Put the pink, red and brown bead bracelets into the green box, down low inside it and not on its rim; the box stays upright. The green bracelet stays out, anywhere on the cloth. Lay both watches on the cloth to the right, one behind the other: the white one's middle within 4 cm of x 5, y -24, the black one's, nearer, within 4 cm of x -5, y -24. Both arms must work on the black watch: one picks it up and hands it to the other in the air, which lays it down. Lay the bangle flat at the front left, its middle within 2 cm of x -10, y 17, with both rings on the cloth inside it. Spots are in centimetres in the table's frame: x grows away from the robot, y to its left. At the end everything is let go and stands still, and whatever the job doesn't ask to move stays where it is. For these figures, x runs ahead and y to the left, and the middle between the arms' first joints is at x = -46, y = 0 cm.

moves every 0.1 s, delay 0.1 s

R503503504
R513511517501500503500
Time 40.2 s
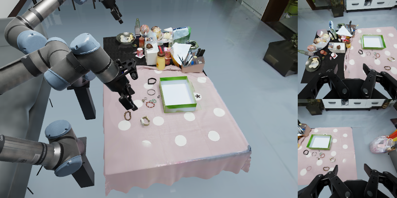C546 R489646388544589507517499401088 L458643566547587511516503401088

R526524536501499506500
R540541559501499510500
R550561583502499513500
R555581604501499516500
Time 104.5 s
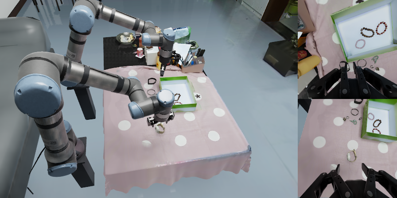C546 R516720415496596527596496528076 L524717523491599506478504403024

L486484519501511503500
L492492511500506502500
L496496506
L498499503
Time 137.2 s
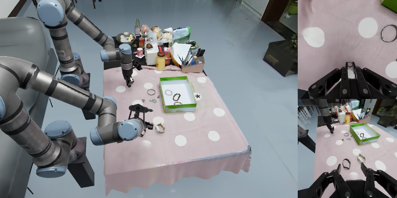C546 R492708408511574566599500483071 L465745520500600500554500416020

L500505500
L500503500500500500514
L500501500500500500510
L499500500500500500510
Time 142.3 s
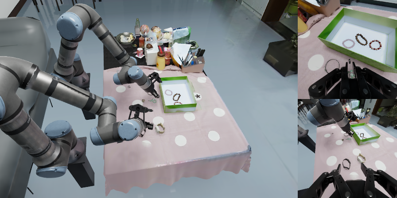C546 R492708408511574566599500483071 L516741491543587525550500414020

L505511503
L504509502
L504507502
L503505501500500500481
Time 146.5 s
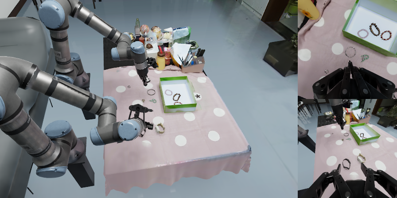C546 R492708408511574566599500483071 L494726503512599508552500415004

L404540539494499510497
L406539530494499509497
L425531519495499507497
L447522512496499505497
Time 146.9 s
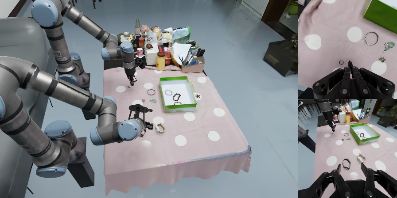C546 R492708408511574566599500483071 L470736514503600503553500415004

L466514506497500503497
L481508503
L490504501
L495503500
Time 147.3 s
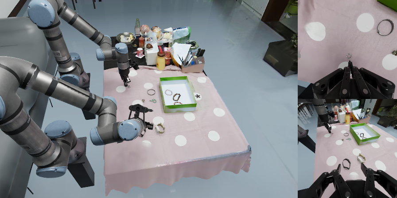C546 R492708408511574566599500483071 L460740516500600500553500415004

L497502500
hold
hold
hold
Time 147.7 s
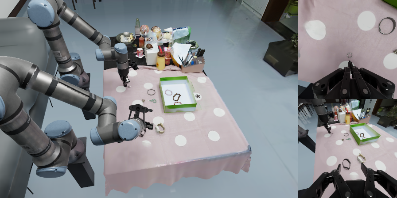C546 R492708408511574566599500483071 L458741516500600500553500415004

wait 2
L501504500
L501508500
L501510500
L500510500
L500508500
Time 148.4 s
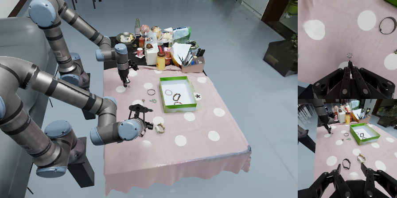C546 R492708408511574566599500483071 L459742516500600500553499415004

L500505500
L500503500500500500514
L500501500500500500512
L500500500500500500512
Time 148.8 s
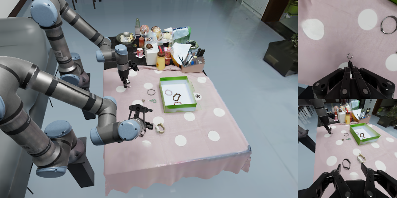C546 R492708408511574566599500483071 L459744516500600500553499415004

L499500500500500501512
L500491500500500501508
L500483500
L513468497501501500540
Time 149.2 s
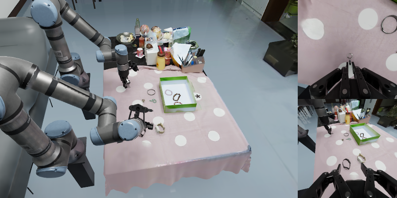C546 R492708408511574566599500483071 L459743516500600499553500415016

L524456495501502500540
L532455493501503499540
L536457491500504499540
L528469493500503499540
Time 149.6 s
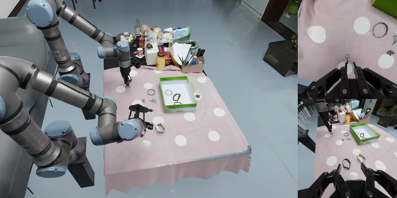C546 R492708408511574566599500483071 L463735515499600500552500415031

L520479495500502500536
L511489497500501500522
L506494498500501500518
L503497499500501500514
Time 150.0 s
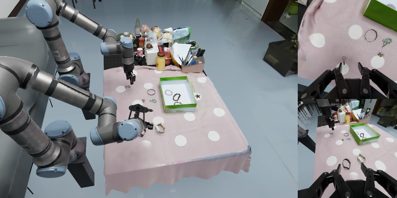C546 R492708408511574566599500483071 L468729514500600500550500414064

L502498499500500500505
hold
hold
hold
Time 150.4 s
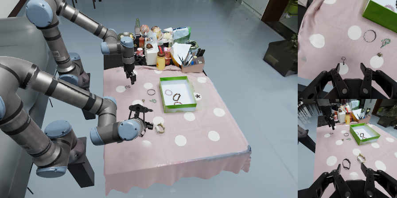C546 R492708408511574566599500483071 L469728514500600500550500413074

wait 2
L508501499
L529504496
L559509490
L587518484
L604528477
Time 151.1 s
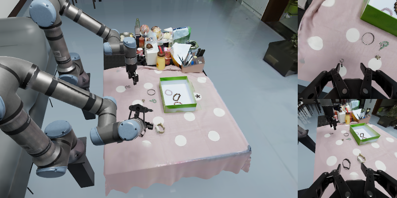C546 R492708408511574566599500483071 L475729513500600500550500414074

L605535474
L587535476
L560527482
L536518488
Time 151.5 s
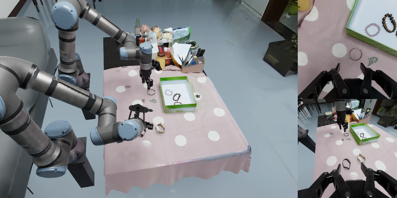C546 R492708408511574566599500483071 L499736508500600500550500414074

L519510493
L509505497
L504502499
hold
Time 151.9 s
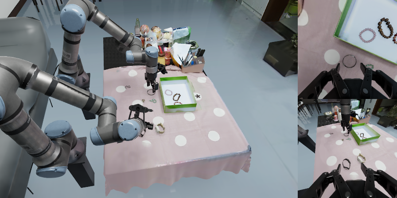C546 R492708408511574566599500483071 L506740505500600500550500414074

L498498501
L497498501
L497498501
L497498501
L498498501
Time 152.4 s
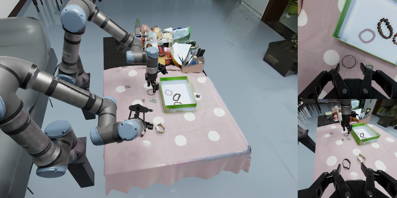C546 R492708408511574566599500483071 L506740505500600500550500413074

L498499501
hold
hold
hold
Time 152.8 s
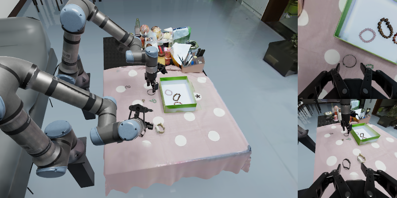C546 R492708408511574566599500483071 L506739505500600500550500413074

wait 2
L501505500
L501509500
L501513500
L501516500
L500518500
L500518500
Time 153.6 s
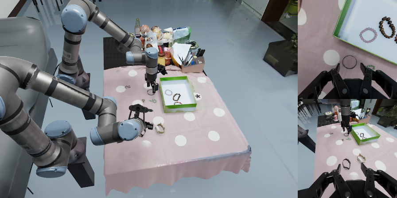C546 R492708408511574566599500483071 L506742505500600500550500413074

L500516500
L500514500
L500511500
L500509500
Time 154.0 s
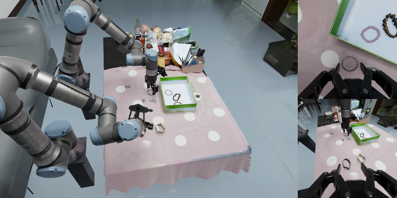C546 R492708408511574566599500483071 L506745505500600500550500413074

L500506500500500500471
L500504500500500500471
L499503500500500500471
L499502500
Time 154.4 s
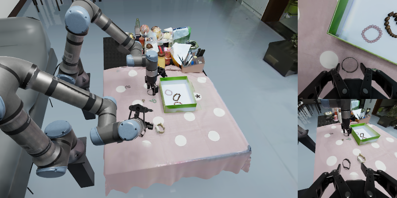C546 R492708408511574566599500483071 L506747505500600500550500413070

L499501500500500500479
L500501500500500500487
L500501500500500500487
L500501500500500500487
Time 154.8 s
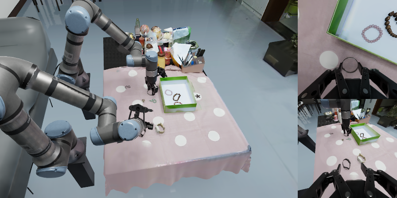C546 R492708408511574566599500483071 L506747505500600500550500413058

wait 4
L499492500
L499484500
L487469504
L478455507
L471453510
L465457511
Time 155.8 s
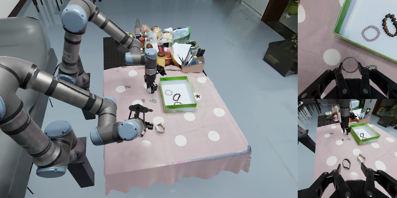C546 R492708408511574566599500483071 L504742506500600500550500414058

L473469509
L481479506
L489488503
L495493502
